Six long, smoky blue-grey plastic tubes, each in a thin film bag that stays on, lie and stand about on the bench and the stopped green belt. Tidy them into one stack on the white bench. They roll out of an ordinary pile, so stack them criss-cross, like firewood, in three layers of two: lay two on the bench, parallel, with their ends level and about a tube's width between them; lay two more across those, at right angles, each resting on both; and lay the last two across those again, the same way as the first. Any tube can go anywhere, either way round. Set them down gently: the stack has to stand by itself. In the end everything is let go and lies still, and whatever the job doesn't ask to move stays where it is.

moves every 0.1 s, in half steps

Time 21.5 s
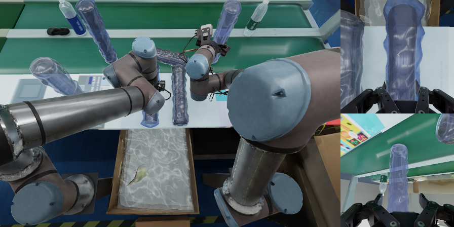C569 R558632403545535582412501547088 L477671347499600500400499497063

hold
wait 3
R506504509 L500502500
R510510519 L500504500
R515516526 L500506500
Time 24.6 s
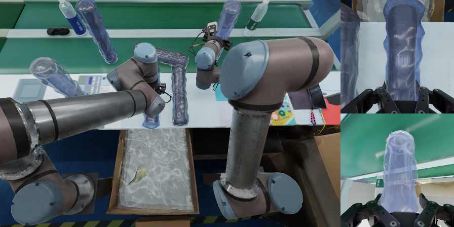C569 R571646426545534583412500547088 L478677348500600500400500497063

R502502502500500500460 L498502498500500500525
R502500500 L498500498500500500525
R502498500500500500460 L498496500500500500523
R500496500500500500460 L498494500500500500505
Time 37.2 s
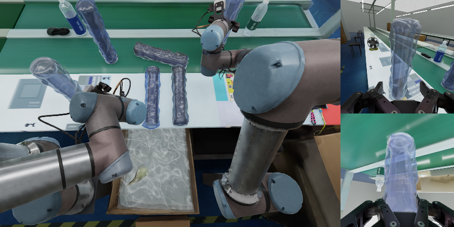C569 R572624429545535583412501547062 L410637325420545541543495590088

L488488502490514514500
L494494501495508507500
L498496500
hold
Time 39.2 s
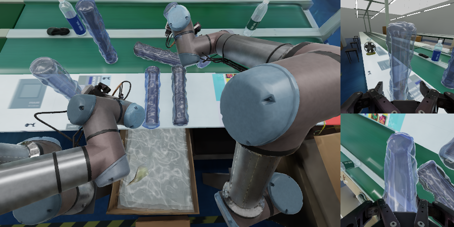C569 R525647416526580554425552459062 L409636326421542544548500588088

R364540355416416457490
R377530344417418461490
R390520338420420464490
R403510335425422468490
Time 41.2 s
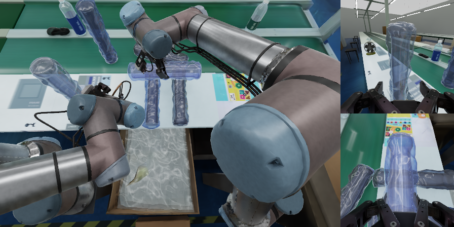C569 R497649365534594501503500400062 L409636326421542544548500588088

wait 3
R502508500 L489504506
R502512500 L478506512
R502516500 L468510516
R502522500 L461512520
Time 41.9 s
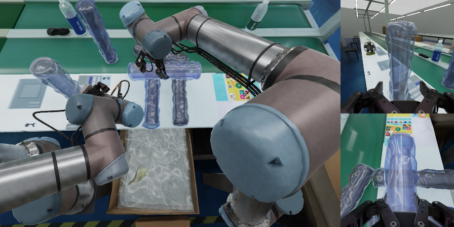C569 R496650366533594501502500400062 L407636327421542544548500588088

R502524500 L459512522
R502524500 L457512522
R502524498 L457512522
R502524498 L457512522
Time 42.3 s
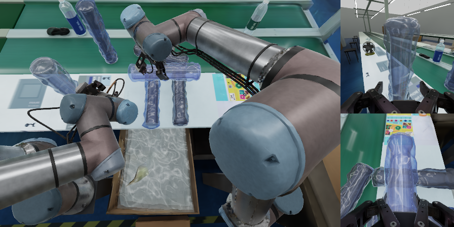C569 R496652366533594501502500400062 L402638329421542544548500588088

R502524498 L457512522
R502524498 L455512523
R502524500 L455512523
R502524500 L455512523
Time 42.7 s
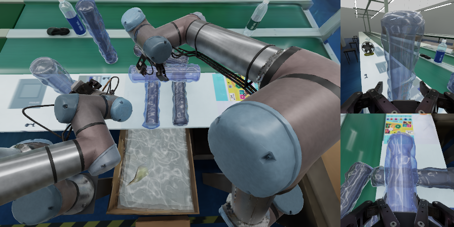C569 R496654366533594501502500400062 L397639332421542544548500588088

R502524500 L455512523
R502524498 L455512523
R502524498 L455512523
R502524498 L457512522
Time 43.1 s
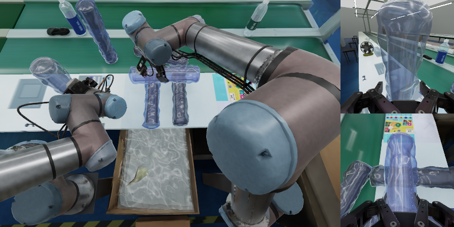C569 R496657366533594501502500400062 L392640335421542544548500588088

R502524498 L457512522
R502524500 L457512522
R502520500 L467510517
R502518500 L476508511
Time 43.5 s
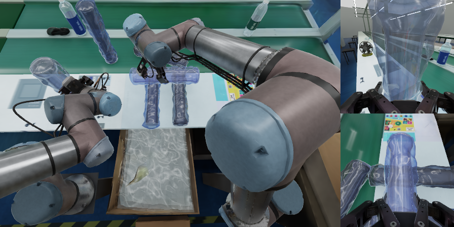C569 R496659366533594501502500400062 L387641338421542544548500588088

R502512498 L485506507
R502510498 L493504503
R502506498500500500525 L496502501500498500460
R502506498500500500525 L498500500500500500460
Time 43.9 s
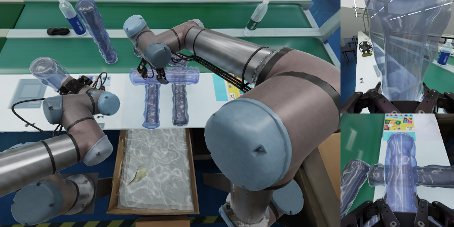C569 R496660366533594501502500400062 L386642338421542544548500588088

R502504498500500500526 L498498500500500500460
R502502498500500500526 L500496500
R502498500500500500524 L500496500500500500460
R502496500500500500507 L500494500500500500460
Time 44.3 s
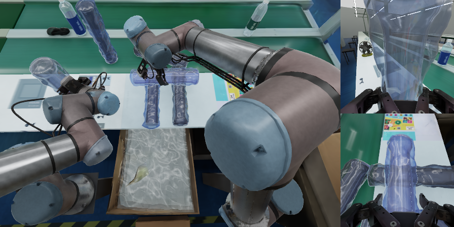C569 R497661365533594501502500400087 L385642338421542543548500588063

R502482500 L500492500500500500460
R502470500 L502488500500500500460
R502460500 L502484500
R500452502 L502482500
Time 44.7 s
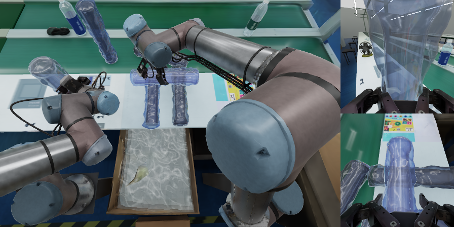C569 R497658365534594501502500400087 L385641338420542543548500588063

R498448502 L502480500
R498446502 L502480502
R498446502 L502480502
R498448502 L502482502
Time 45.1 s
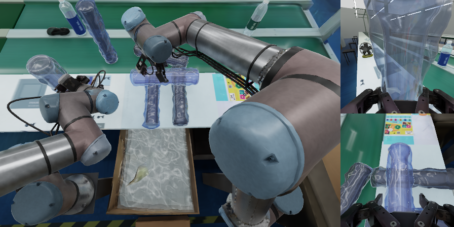C569 R497653365534594501502500400087 L385639338420542543548500588063

R500450502 L502482500
R500454502 L502484500
R500456502 L502484500
R500460502 L502486500
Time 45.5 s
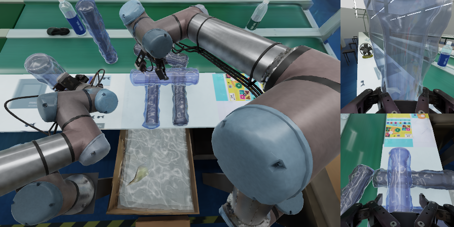C569 R497648365534594501502500400087 L385637338420542543548500588063

R500464502 L502488502
R498466502 L502488502
R498468502 L502490502
R498472502 L502490502
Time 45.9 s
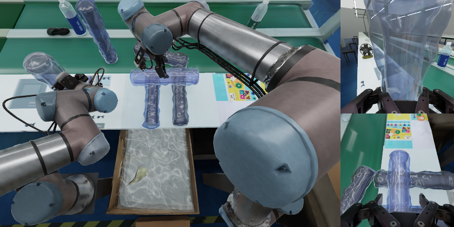C569 R497644365534594501502500400087 L385636338420542543548500588063

R500474502 L502490500
R500476502 L502490500
R500478502 L502492500
R500478502 L502492500
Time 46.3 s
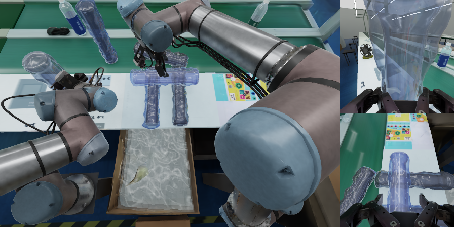C569 R497642365534594501502500400087 L385635338420542543548500588063

R500480502 L502492502
R500482502 L502494502
R500484502 L502494502
R500484502 L502494500
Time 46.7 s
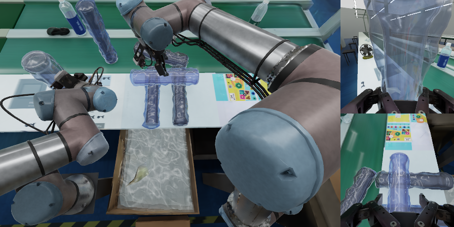C569 R497641365534594501502500400087 L385634338420542543548500588063

R500484502 L502496500
R500484502 L502496500
R500486502 L502496500
R500486502
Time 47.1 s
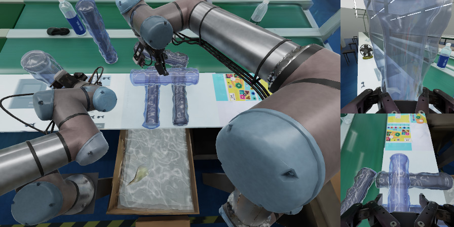C569 R497639365534594501502500400087 L385634338420542543548500588063

R500486502
R498486502 L502498500
R498486502 L500498500
R500486502 L500498500
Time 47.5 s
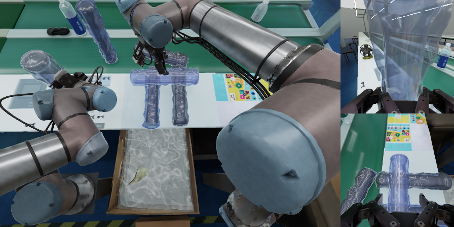C569 R497639365534594501502500400087 L386634338420542543548500588063

R500486502
R500488502
R500490502
R500492502
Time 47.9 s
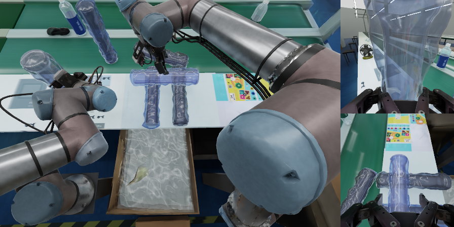C569 R497638365534594501502500400087 L386633338421542543548500588063

R500492502
R500494502
R500496502
hold
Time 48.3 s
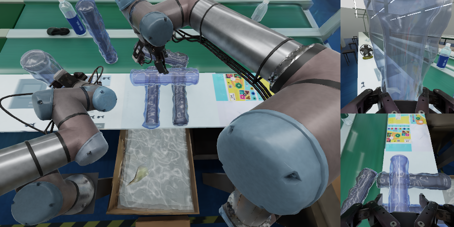C569 R497637365533594501502500400087 L386633338421542543548500588063

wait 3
R492512522501504504500
R473542583501516516500
R452584666504530530500
R441632745504546544500
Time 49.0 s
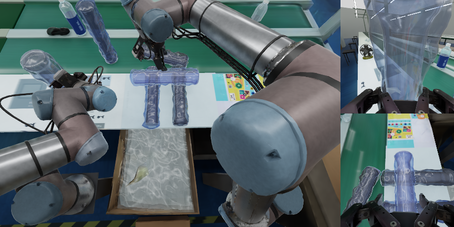C569 R494641374528596500497501400087 L386633338420542543548500588063

R452616715505540538500
R463636741506544544500
R477604676504532532500
R486612682504532534500
